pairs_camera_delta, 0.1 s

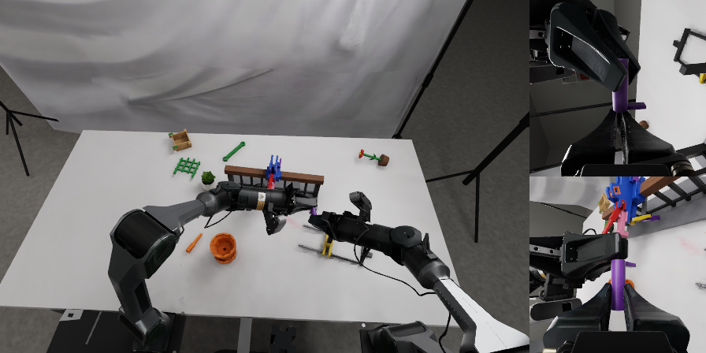R 131 114 759, -73 -13 67, 56 45 69, 13. L 121 75 785, 97 12 22, -25 55 80, 6. Camera 910, 0 -57 -82

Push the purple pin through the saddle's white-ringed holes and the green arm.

R: position x=-1 y=+0 z=+3 rotation rx=-0.4 ry=+0.5 rz=-0.3 grip=-13 | L: position x=+1 y=+1 z=+0 grip=-6
